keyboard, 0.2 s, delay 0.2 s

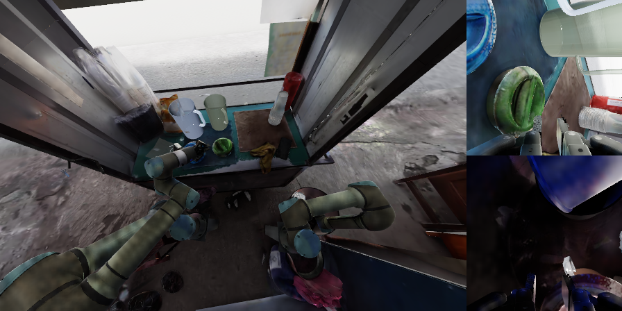R 706 1411 52, 4 96 -27, -63 23 74, 30. L -183 644 377, 51 57 64, 36 -82 45, 18. Camera 1654, -5 89 44, 100 5 0

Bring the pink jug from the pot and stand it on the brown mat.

R> a8 f7 s1 q7 j3
